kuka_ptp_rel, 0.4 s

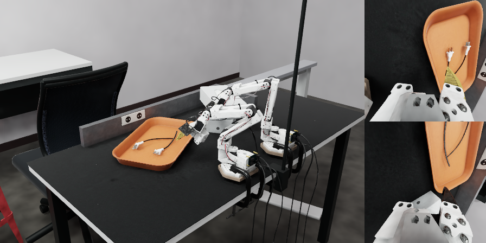R joints -27 -6 26 41 -10, 228 1 79, 42 22 -88, 86 20 47, 42. L joints -26 -52 66 50 -13, 155 183 68, 40 19 -90, 90 11 43, 43. Camera -653 949 636, 67 -62 -40, -68 -73 0

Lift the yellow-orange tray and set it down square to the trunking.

R: PTP_REL {A1 -0.37, A2 6.48, A3 -5.43, A4 -0.44, A5 4.98}
R: GRIP(41.2)
L: PTP_REL {A1 -1.53, A2 0.89, A3 0.28, A4 -1.16, A5 6.44}
L: GRIP(42.0)
